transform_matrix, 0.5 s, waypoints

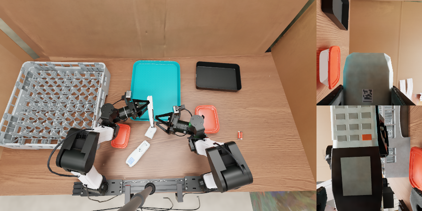R 285 -34 168, 29 96 -5, -7 -3 -100, 77. L 367 16 176, 34 -94 -1, 2 0 100, 44. Camera 54 -33 945, 37 0 -93, -4 -100 -1
right matrix: 0.954 -0.070 0.293 0.285 -0.295 -0.028 0.955 -0.034 -0.059 -0.997 -0.047 0.168; gripper: 0.077
left matrix: 0.942 0.023 0.335 0.367 0.335 -0.002 -0.942 0.016 -0.021 1.000 -0.009 0.176; gripper: 0.044

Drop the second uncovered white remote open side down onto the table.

right matrix: 0.953 -0.025 0.301 0.295 -0.302 -0.033 0.953 -0.014 -0.013 -0.999 -0.039 0.176; gripper: 0.079
left matrix: 0.942 0.024 0.335 0.367 0.335 -0.002 -0.942 0.016 -0.022 1.000 -0.010 0.176; gripper: 0.000
